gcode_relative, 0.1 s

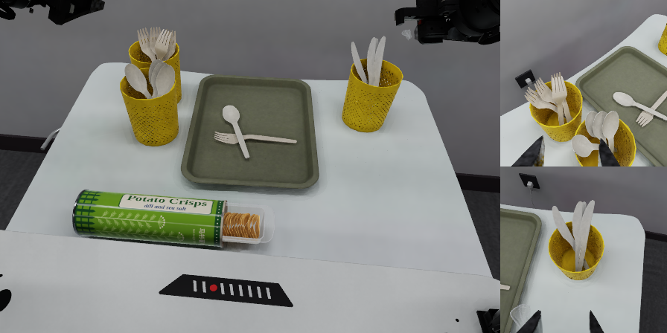R 345 -246 241, 69 12 -72, 17 -99 0, 30. L 374 225 251, 64 -59 -49, -68 -73 0, 34. Camera -166 -13 507, 68 0 -73, 4 -100 3

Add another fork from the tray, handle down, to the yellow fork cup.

M2
